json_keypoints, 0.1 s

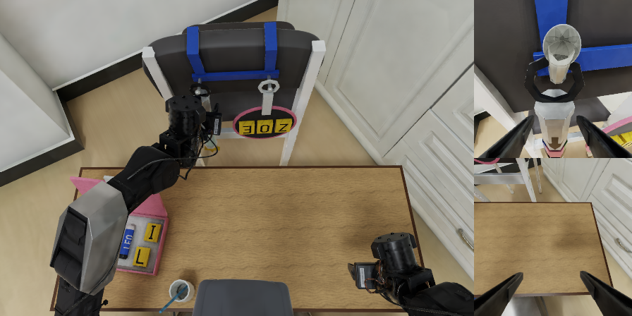R 240 -282 501, 34 1 -94, 2 -100 -1, 79. L 582 100 631, 87 -10 -48, -11 -99 0, 59. Camera 160 -1 1276, 41 3 -91, 2 -100 -2
{"right": {"points": [198.3, -283.6, 613.6, 238.7, -232.8, 501.2, 240.6, -331.7, 500.7]}, "left": {"points": [477.0, 111.7, 687.7, 577.5, 60.7, 630.6, 586.2, 139.3, 630.5]}}

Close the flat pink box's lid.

{"right": {"points": [198.4, -283.8, 613.7, 238.7, -232.6, 501.3, 240.6, -332.3, 500.8]}, "left": {"points": [439.3, 119.0, 710.7, 542.7, 87.2, 655.3, 547.1, 125.9, 654.8]}}
